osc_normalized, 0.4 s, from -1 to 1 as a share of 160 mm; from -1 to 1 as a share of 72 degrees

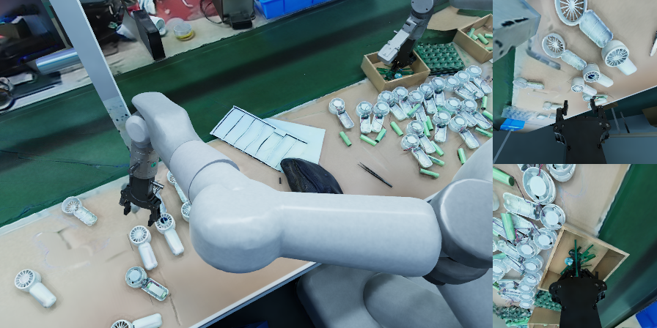R 531 -290 42, 0 1 -100, 95 32 0, 3. L 408 608 110, -20 39 -90, -79 -60 -8, 57. Camera -8 545 903, 45 -24 -86, -48 -88 0

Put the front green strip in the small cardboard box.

[0.003, 0.001, -0.028, -0.001, -0.001, 0.002, 0.50, 0.000, 0.000, 0.000, 0.000, 0.000, 0.000, -0.65]
